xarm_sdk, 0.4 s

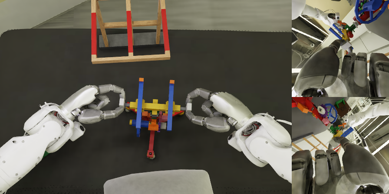R 404 -77 232, 4 87 -50, -100 6 2, 17, tips -46 -78 195, -44 -102 195, -28 -73 100, -8 -77 94, 10 -85 84. L 414 108 231, -7 -96 -26, 100 -6 -2, 18, tips -46 79 192, -46 106 190, -28 77 99, -7 79 94, 11 85 83. Camera 170 35 1015, 32 1 -95, 2 -100 0
right.set_servo_cartesian([404.2, -76.8, 231.7, 177.4, 60.0, -95.7])
right.set_gripper_position(154)
right.move_thumb(-46.4, -78.0, 194.6)
right.move_index(-44.0, -101.9, 195.0)
right.move_middle(-28.2, -73.2, 99.6)
right.move_ring(-8.3, -77.1, 94.0)
right.move_little(10.1, -84.6, 84.0)
left.set_servo_cartesian([413.6, 107.8, 230.8, -175.1, 75.2, 91.1])
left.set_gripper_position(161)
left.move_thumb(-46.5, 79.4, 191.8)
left.move_index(-46.1, 105.8, 190.4)
left.move_middle(-28.2, 76.6, 99.0)
left.move_ring(-7.4, 79.0, 93.9)
left.move_little(11.1, 85.4, 83.4)

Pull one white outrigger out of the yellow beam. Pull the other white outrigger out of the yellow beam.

right.set_servo_cartesian([403.5, -82.5, 231.7, 177.3, 60.0, -95.8])
right.set_gripper_position(0)
right.move_thumb(-46.7, -77.5, 194.8)
right.move_index(-44.2, -102.3, 195.2)
right.move_middle(-28.3, -73.3, 99.5)
left.set_servo_cartesian([414.5, 113.6, 230.8, -175.0, 75.2, 91.3])
left.set_gripper_position(0)
left.move_thumb(-46.8, 78.9, 192.0)
left.move_index(-46.3, 106.3, 190.7)
left.move_middle(-28.1, 76.6, 99.1)
left.move_ring(-7.5, 79.1, 93.8)
